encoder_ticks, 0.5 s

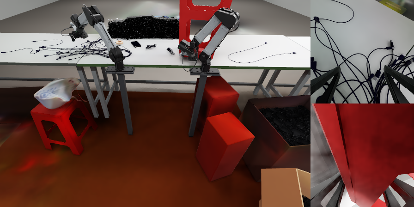R joints 58 66 11 -17 63 -27, 205 -263 51, 83 -35 -43, 44 -5 90, 71. L joints 49 133 105 -18 0 0, 408 773 84, 47 53 -70, 75 -66 0, 98. Camera -1057 -5 598, 76 4 -65, 5 -100 -1
2711,2798,2168,1860,2764,1742,71,2603,3556,3248,1849,2051,2048,98

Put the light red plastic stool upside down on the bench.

2842,2799,2288,1573,2643,1955,70,2603,3556,3248,1849,2051,2048,98
